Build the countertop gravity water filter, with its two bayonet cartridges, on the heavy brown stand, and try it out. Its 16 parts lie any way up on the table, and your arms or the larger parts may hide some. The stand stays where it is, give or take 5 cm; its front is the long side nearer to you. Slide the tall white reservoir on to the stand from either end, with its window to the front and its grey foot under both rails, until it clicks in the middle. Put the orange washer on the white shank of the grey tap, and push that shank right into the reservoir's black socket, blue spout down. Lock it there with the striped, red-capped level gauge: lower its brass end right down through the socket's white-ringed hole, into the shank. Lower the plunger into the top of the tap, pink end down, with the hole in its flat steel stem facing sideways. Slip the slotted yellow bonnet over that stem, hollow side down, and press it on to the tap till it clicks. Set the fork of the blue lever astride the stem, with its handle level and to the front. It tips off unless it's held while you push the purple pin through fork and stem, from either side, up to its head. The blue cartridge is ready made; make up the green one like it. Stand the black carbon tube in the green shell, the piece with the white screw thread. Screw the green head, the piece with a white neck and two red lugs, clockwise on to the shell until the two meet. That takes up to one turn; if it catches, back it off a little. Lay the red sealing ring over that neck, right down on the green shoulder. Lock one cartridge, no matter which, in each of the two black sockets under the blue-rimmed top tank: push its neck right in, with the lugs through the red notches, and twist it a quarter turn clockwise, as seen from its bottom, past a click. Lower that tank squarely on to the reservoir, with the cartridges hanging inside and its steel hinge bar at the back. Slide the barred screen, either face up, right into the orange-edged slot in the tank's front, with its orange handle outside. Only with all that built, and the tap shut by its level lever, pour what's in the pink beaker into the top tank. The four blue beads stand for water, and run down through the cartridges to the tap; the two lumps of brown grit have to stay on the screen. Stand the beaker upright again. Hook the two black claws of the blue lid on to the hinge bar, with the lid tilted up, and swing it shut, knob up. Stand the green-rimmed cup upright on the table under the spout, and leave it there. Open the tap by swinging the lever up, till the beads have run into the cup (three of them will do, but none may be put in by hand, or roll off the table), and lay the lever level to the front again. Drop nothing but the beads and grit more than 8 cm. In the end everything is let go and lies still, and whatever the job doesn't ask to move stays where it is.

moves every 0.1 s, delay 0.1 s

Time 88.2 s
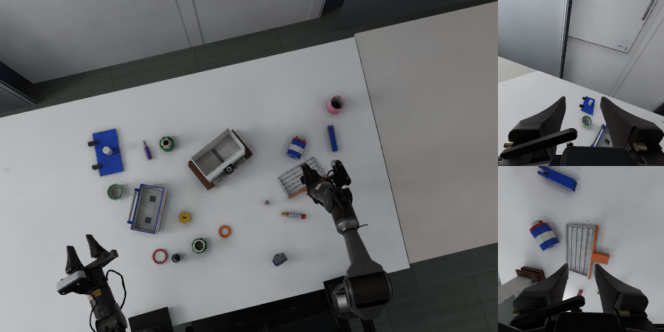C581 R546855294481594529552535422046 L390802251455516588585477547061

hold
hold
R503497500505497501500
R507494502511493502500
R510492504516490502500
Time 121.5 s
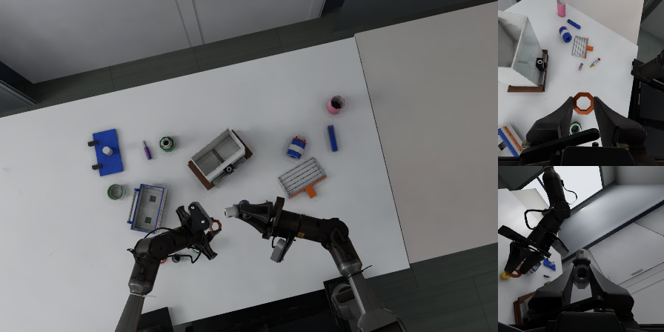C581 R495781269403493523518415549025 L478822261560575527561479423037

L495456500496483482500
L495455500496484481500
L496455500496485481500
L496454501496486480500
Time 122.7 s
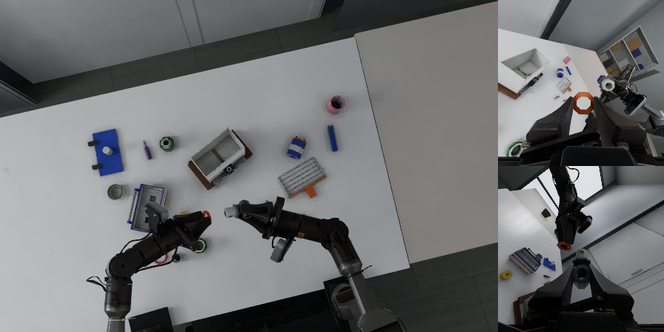C581 R495781269403493523518415549025 L475785266579537549557427463037

L513469502490500479500
L513481502492501485500
L512490502495501491500
L512494500497501495500
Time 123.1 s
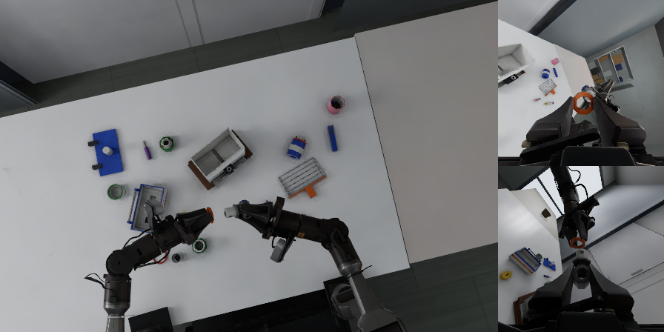C581 R495781269403493523518415549025 L478777267584526549542413473037

L511494501498501496500
L509495502499501497500
L508495504499500497500
L505494503
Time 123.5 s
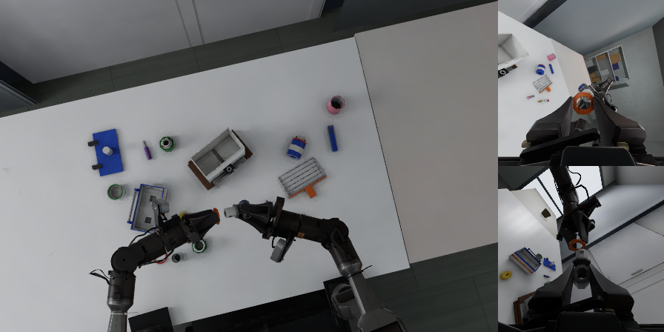C581 R495781269403493523518415549025 L481778267586524545538411475037

L503493502
L501493502
L501493502
L501493501
L501493501
L500493501
L500493501
L500493501
L500493501
L500493501
L500494501
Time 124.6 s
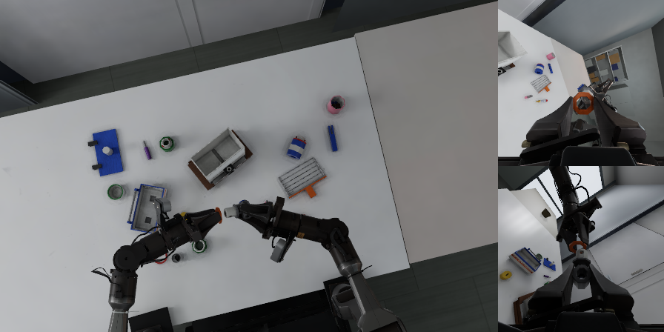C581 R495781269403493523518415549025 L482778267586524545537410476037

L500495501
L500497501
hold
hold
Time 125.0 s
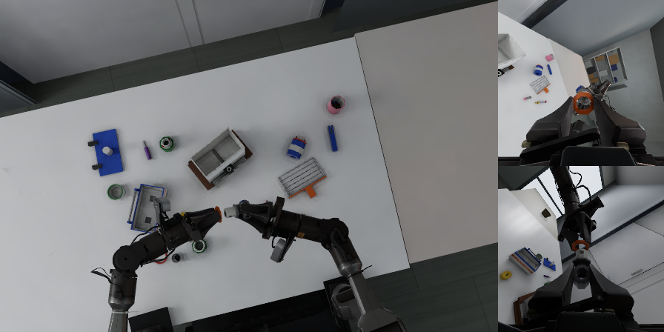C581 R495781269403493523518415549025 L482777267586523546537410476037

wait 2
L503500500
L505499501
L506499501
L506499502
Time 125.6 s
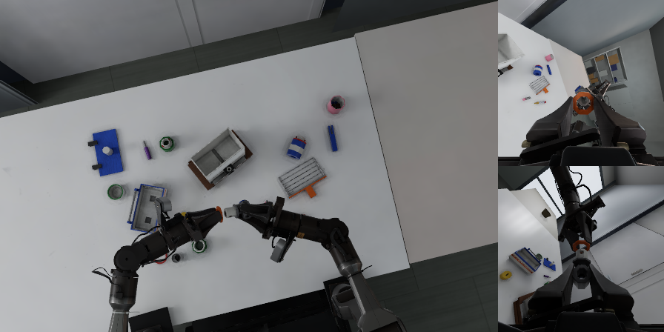C581 R495781269403493523518415549025 L483776268586523546537410475037

L504501501
L502502501
L501502501
L500502501
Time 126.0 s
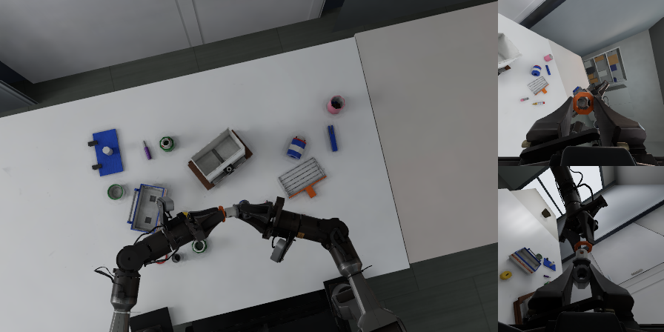C581 R495781269403493523518415549025 L485776268586522546537410475037

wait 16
L500501499499501501500
L500502498
L500502498
L500502499
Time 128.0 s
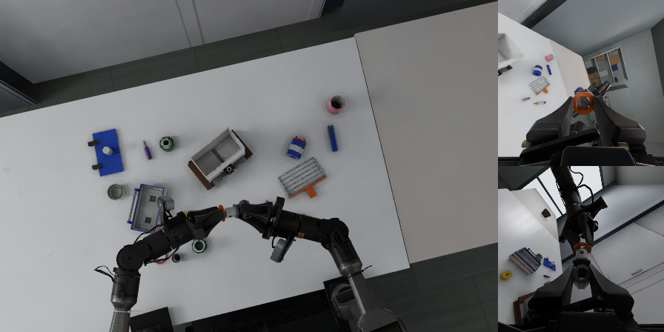C581 R495781269403493523518415549025 L484776268586524546538411476037

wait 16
L499500499
L499500498
L499500498
L499499498
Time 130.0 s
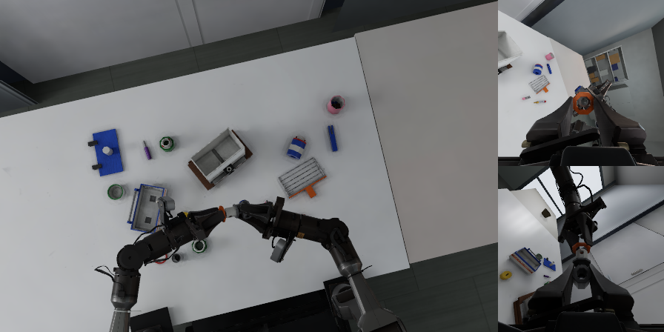C581 R495781269403493523518415549025 L485777268586524545538410476037

L500498499
L500497499
L499497499
L500497499
L500497499
L499497499
L499497499
L500497499
L500497499
L499497499
L499497499
L500497499
L500497499
L499497499
L499497499
L500497499
L499497499
L499497499
L499497499
L500497499
L500497499
L498495499
L496494499
L496494499
L497494499
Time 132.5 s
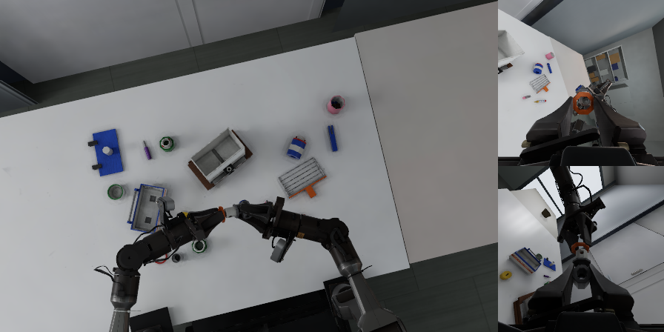C581 R495781269403493523518415549025 L484777268586524545538410476037

L498494499
L499494499
L499494499
L500494499
L500494499
L499494499
L500494499
L500494499
L500494499
L500494499
L500494499
L500494499
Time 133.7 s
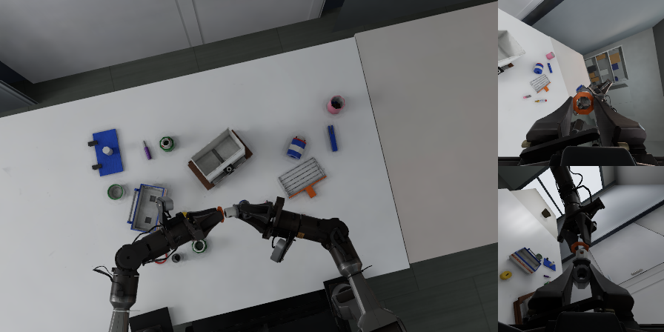C581 R495781269403493523518415549026 L484777268586524545538410477038

L500495499
L500497500
hold
hold
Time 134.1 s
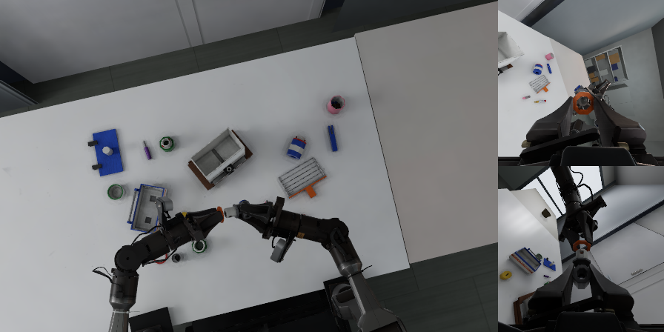C581 R495781269403493523518415549026 L484776267586524545537410476038

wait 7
L501501500
hold
L502501501
L503502502
L504502502499499500500
L506502502
L505503503
L505503504
L504504505
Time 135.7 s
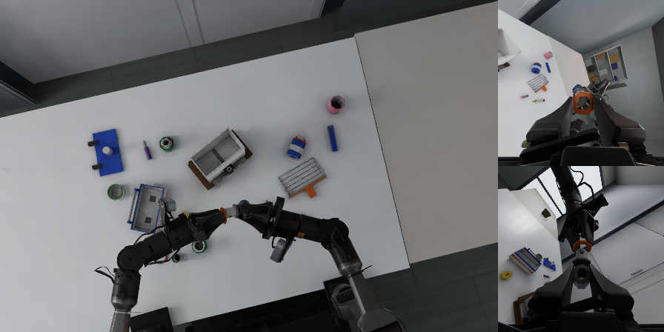C581 R495781269403493523518415549026 L486776267586524544537410476038

L505504505
L505505505
L505505506
L504505505
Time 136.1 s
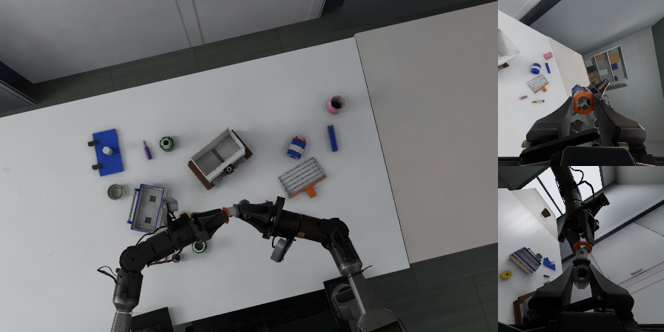C581 R496781269403493523518415549026 L487776267586524545537410476038

L503505504
L503505504
L503505504
L503505504
L503505504
L503505504
L503505503
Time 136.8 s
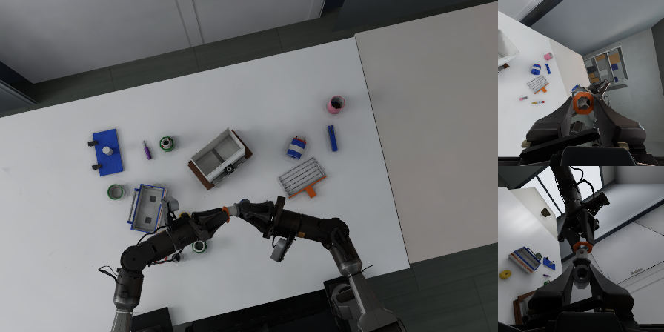C581 R496781270403493524518415549026 L487776268586524546538411476038

R499499498 L502504502
R498498498 L502503501
R498498497 L502503500
R499498497 L501502500
R498498497 L502503500
R498498498 L502503500
R498498497 L501503500
R498498497 L502503500
R499498498 L502503500
R499498497 L502502500
R498498497 L502502500
R498498497 L499503501
R499498498 L497503502
R498498497 L496503503499502500500
R498498497 L494502504
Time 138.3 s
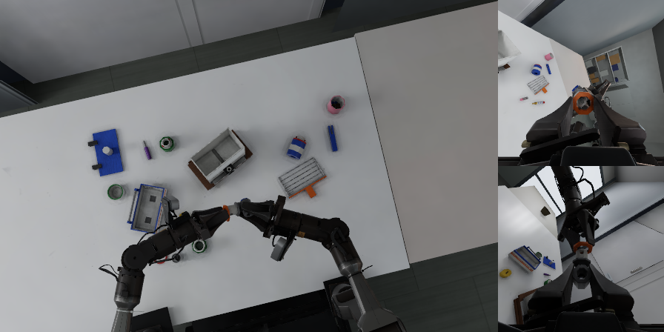C581 R496781270403494525518415549026 L487777269585524546538410477038

R498498497 L495501502
R499498498 L496501501
R499498498 L497500500
R499498499 L497499500
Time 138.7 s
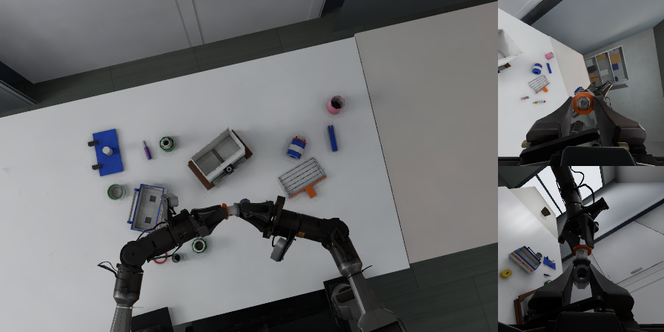C581 R496781270403494524518415550026 L486777269586525545538410477038

R499498499 L498499500
R500498499 L498499500
R500498499 L498499500
R499498499 L497499500
R499498499 L497499500
R500498499 L498499500
L498499500
L498499500
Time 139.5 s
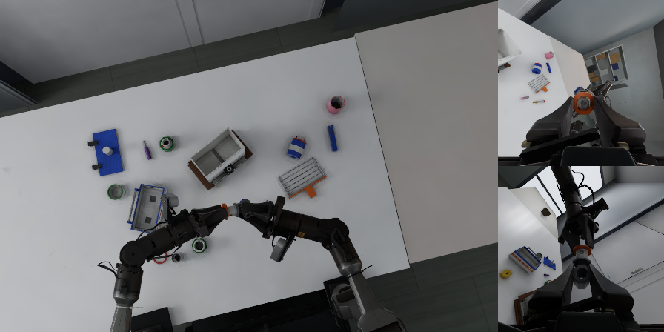C581 R496781270403493524518415550026 L486777269586525544537410477038

L498499500
L499499500
L500500501
L503501502
L504502502
L505502503
L507503503
L506502505
L505503506
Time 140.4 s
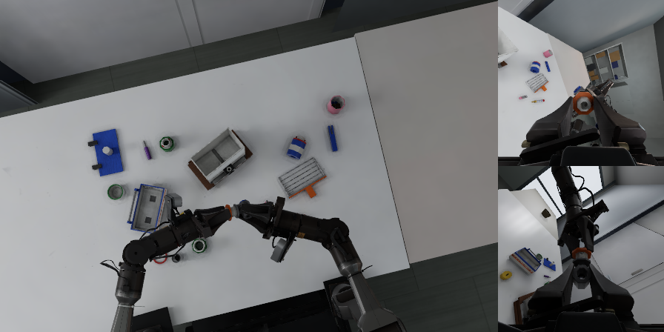C581 R496781269403493523518415550026 L489778269587525542537410476038

R500501502 L505503506
L504503506
L502502506
L500501505
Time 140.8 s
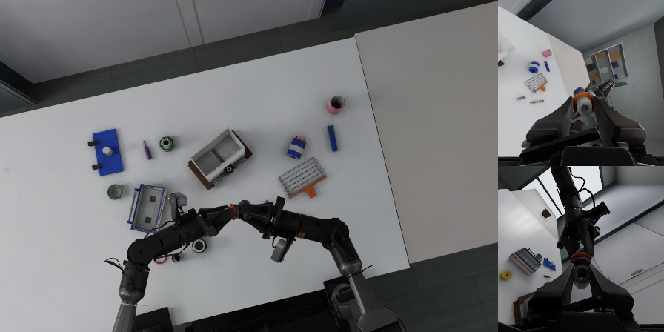C581 R496781269403493523518415549026 L491779269587525542537410476038

L498501505
L498501505
L498501504
L498500504
L498500504
L497501504
L497500504
L498500504
L497500504
L497500504
L498500504
L498500504500498500514
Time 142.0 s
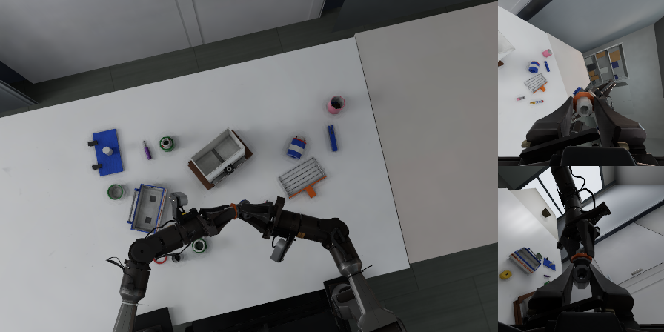C581 R496781269403493523518415549026 L491779270587525542537410476038

L498500504500498500510
L498499503
L498499502
L498499502
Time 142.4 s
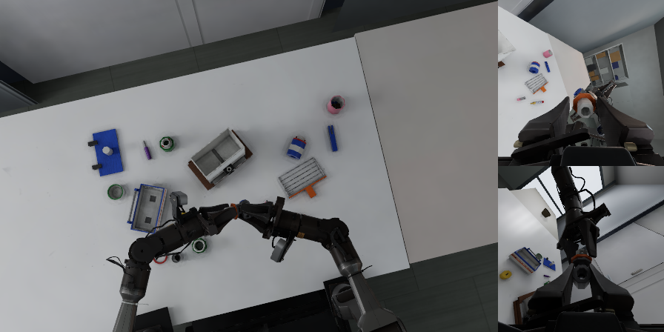C581 R496781269403493523518415549026 L491779270587525543537410477048

L498499502
L498499502
L498499502
hold
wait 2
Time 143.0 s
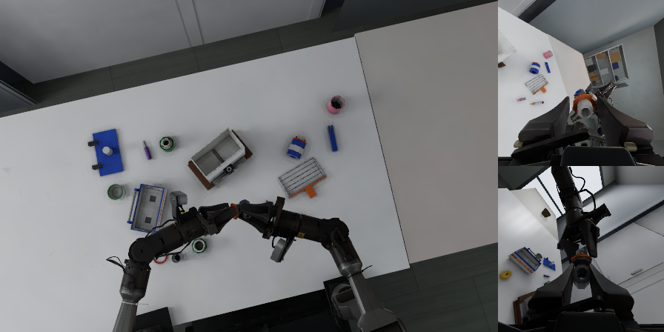C581 R496781269403493523518415549026 L491779270587525544537410477048

hold
L495499497
L489497494
L479497484501497502500
L472497474501493504500
L478500474500495504500
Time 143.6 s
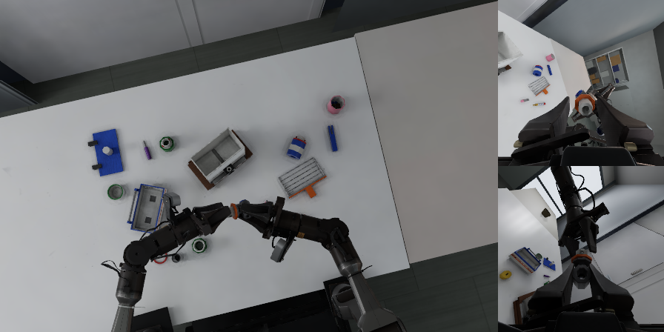C581 R496781269403493523518415549026 L486778269584525548539411478048

L478507476499491506500
L476514475498486509500
L473523478498482511500
L472529482499480512500
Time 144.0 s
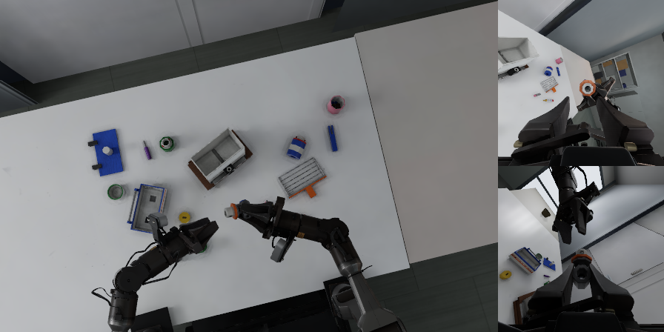C581 R496781269403493523518415549026 L478778261576531557548414482048

R500502500497502500490 L475537488499481512513
R500504501495504499490 L477542492500482512513
R501505501494504498490 L483533496500486509506
R502511501492506498490 L486534499502488508500
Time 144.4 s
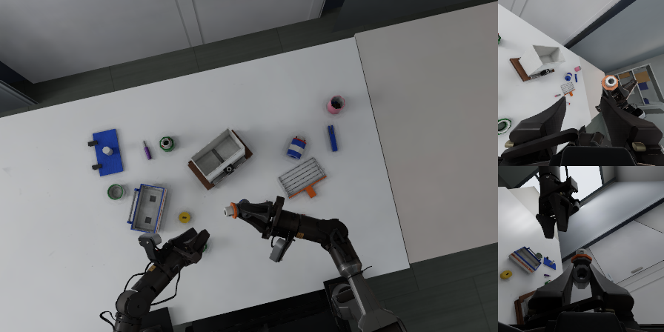C581 R495782270403494525519416551026 L471789257558540571561421495060

R503517502489507497490 L487537502503490509500
R504522502488509497490 L487542503503490510500
R504525504487510497490 L489543506504491510500
R504527504487510497490 L491542509505493509500
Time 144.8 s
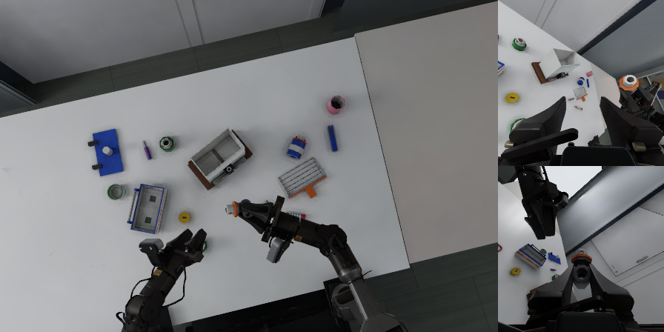C581 R496787270406500533520421558026 L467802257545544578569428501060

R505528505487510498490 L493544511505494509500
R504518503491507499490 L495532508503497506500
R504519503491507499490 L497531509502497506500
R502511501495504499490 L498521507502501503500
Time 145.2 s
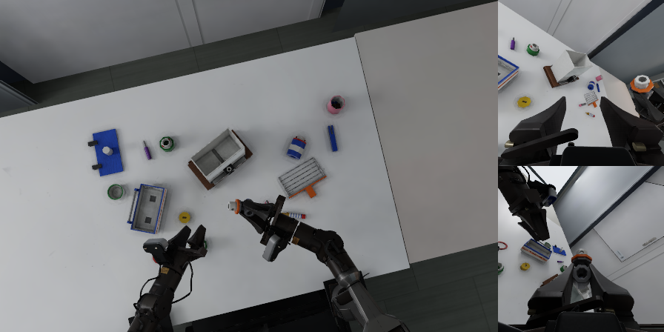C581 R497795272410508542524428565026 L465813260536544582574433503060

R503517502493506499490 L498529509502502503500
R503523503491507499490 L499536511502503503500
R503519502493506499490 L500530508501503502500
R503522503492506499490 L503531510500504500500
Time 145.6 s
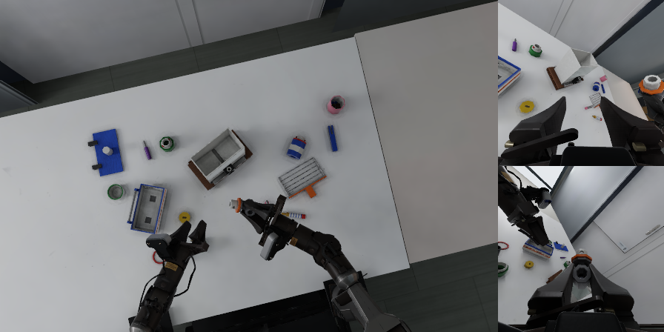C581 R498801273413512547529434570026 L465822264535544583577436501060

R503527505491507499490 L503533514499503498500
R503533506488508498490 L504539518499504497500
R503525504492506498490 L503529511499504498500
R503525504491506499490 L505526513499505495500
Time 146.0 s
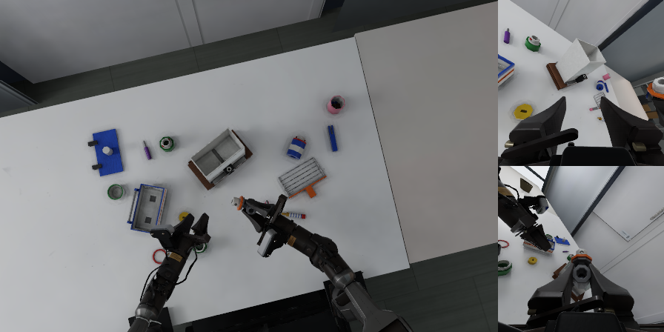C581 R499809274417518553534442574026 L465832270537544582576435500060

R502528504490507500490 L508528518498506492500
R502533505489508500490 L510530522498507489500
R503538507487510500490 L515522528500509486500
R503541509486511500490 L519515532501511484500
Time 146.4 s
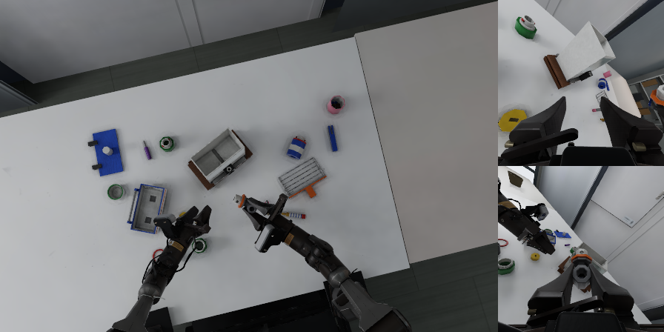C581 R499818276422524557541451577026 L467842276545543578569428499060

R502532507489509501490 L517508526502510487500
R502533507488509502490 L511503513501507492500
R500534508488510503490 L505500503501503497500
R500526506491508503490 L502500499
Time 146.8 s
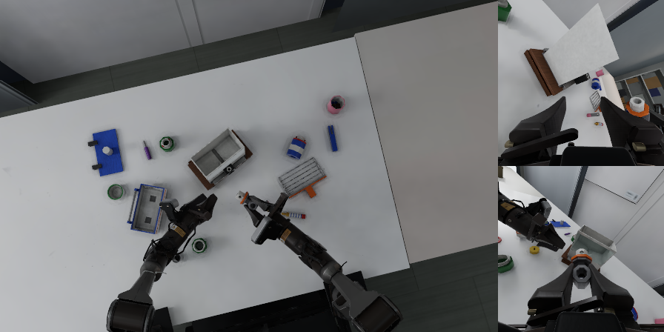C581 R501830279429534562551464578026 L471846284557536574559420493060

R499528508490508504490
R499531510488510505490
R498524508491507504490
R496523511490509506490
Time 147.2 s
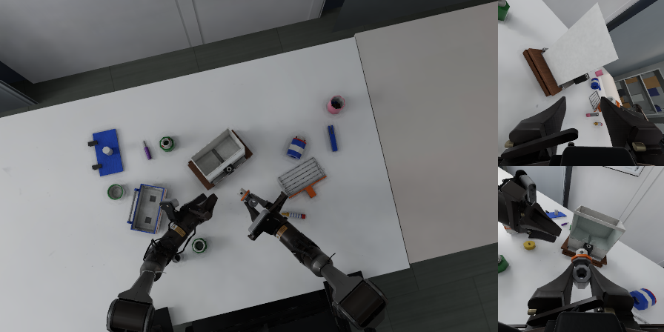C581 R501842281436541564561476576026 L472846284557535574559420493060

R493521514490510507490
R493516512492508507490
R492513513492508507490
R490509513493507507490
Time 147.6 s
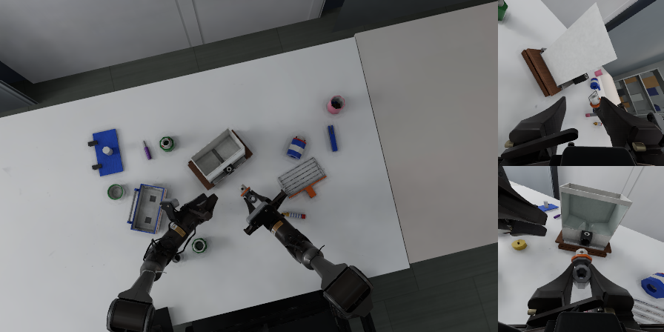C581 R501851284441547566569488571026 L472845284557534574559419492060

R489508513494507507490
R492506510495505505490
R492503509496503504490
R492500508498502503490
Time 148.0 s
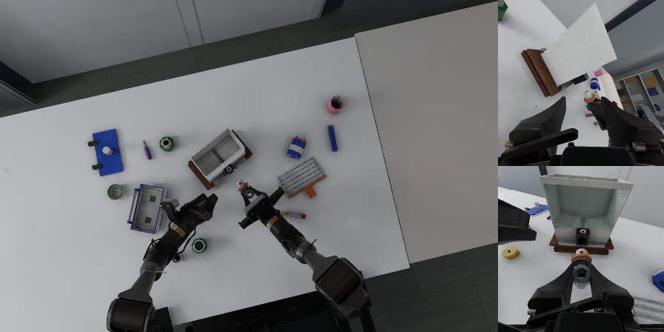C581 R498855288444549567575497566026 L472845284557534574559420492060

R491499507
R492499507499500501490
R492499507
R492500506499500501490
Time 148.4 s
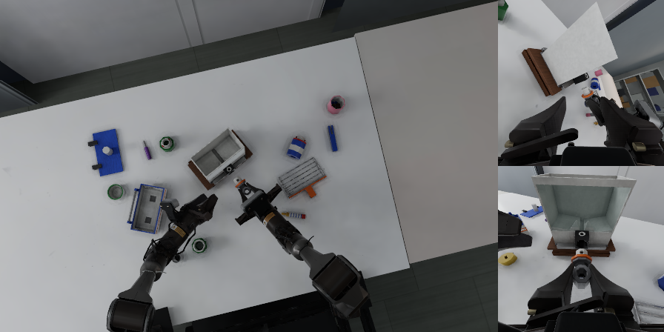C581 R496855291444549567577500564026 L472846284557535574559420492060

R494499504
R496499502
R497498501
R497498500
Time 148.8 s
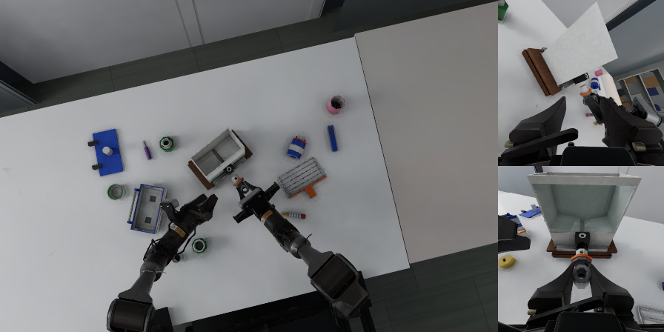C581 R495856292444550567577500564026 L472846284557535574559420492060

R497498500
R498498501
R498498501
R497498500
R497497500
R497497500
R498498500
R498497500
R497497500
R497497500
R497497502
R496497505
R495497506
R495497507
R497497505
R498498503
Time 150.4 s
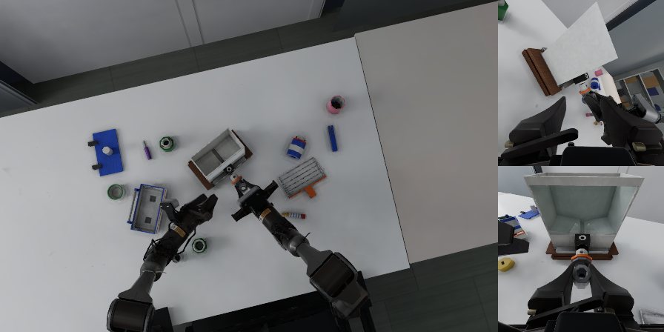C581 R494856293444550567577501564026 L472846284557535574559420492060

R499498502
R499498502
R499498502
R499498502
R499497502
R499497502
R499497502
R499497502
R499497502
R499497502
R500497502
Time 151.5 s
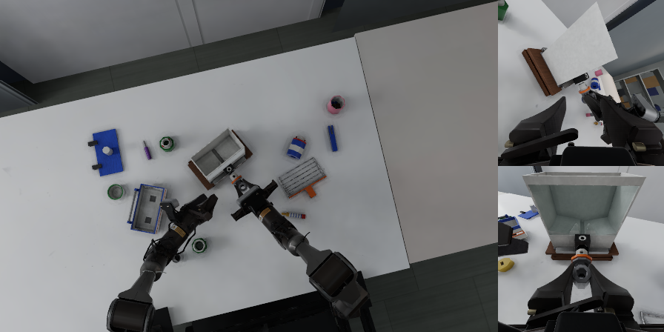C581 R493856293444550567577501564026 L472846284557535574559420492060

R500498501
hold
hold
hold
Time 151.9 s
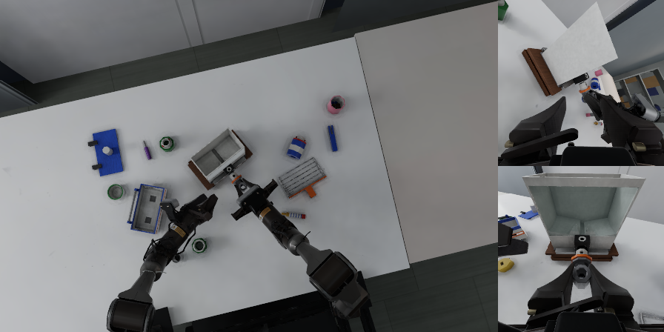C581 R493855294444549566577501564026 L472846284557535574559420492060

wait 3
R499499501
R499499502
R498498503
R497499504
R497500504
R498501504
R497501505
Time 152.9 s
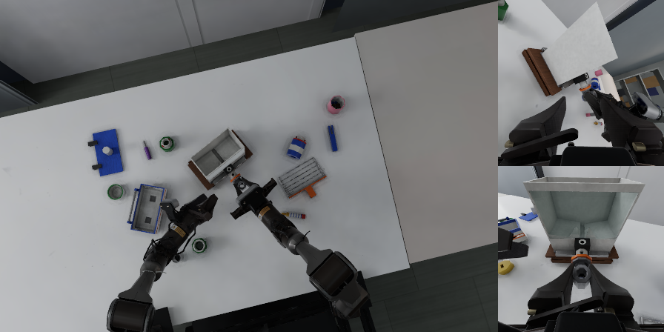C581 R493855295444549567577501564026 L472846284557535574559420492060

R497500505
R497499505
R496499505
R497499503
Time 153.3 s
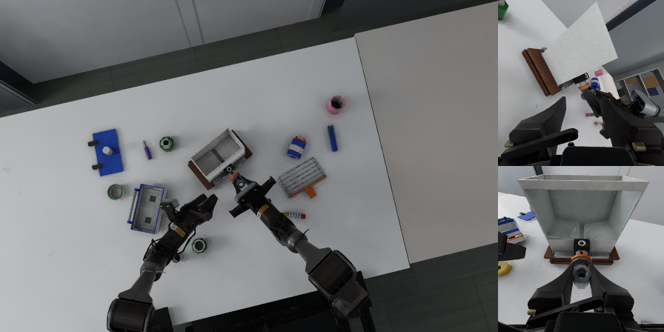C581 R492855296444549566577501564026 L472846284557535574559420492060

R498499502
R499499501
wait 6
R497499503
R496500505
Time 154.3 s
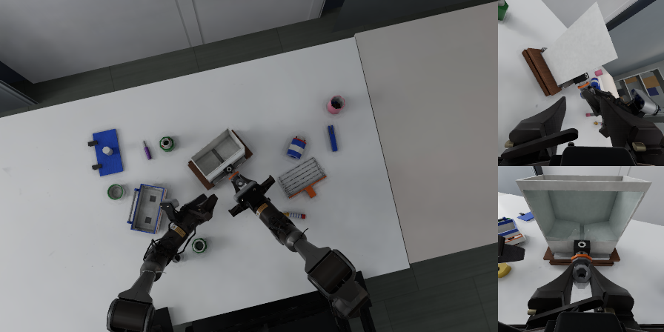C581 R491855297444549566577501564026 L472846284557535574559420492060

R496500504
R497500503
R497500503
R497500504
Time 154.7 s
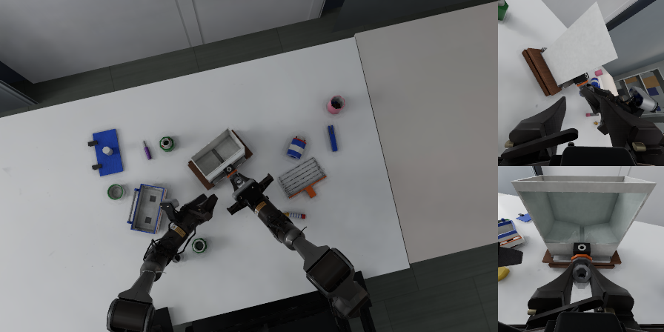C581 R490855298444549566577501564026 L472846284557535574559420492060

R497500504
R498500502
R498500502
R499500501
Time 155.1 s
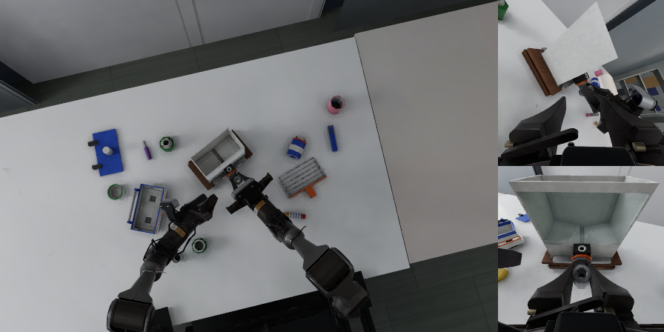C581 R490855298444549566577501564026 L472846284557535574559420492060

R500500499
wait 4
R500500500500501500514
R500500499500501500512
R500500499501500500509
hold
R499501498
